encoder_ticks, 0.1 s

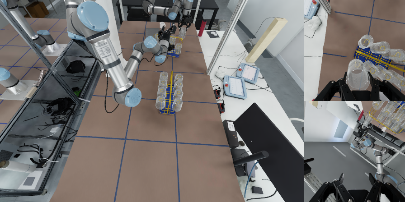R joints 43 -60 120 -176 262 2, 490 -53 523, 20 92 35, -79 36 -50, 88. L joints -69 -131 -83 -78 -132 51, 697 388 266, 0 0 -100, -99 -13 0, 71. Camera 403 -1122 1004, -2 57 -82, 100 5 1
2542,1366,3409,48,5033,2069,88,1266,560,1106,1159,543,2632,71

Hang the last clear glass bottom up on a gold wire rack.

2542,1366,3409,48,5033,2069,88,1284,572,1125,1116,549,2611,41
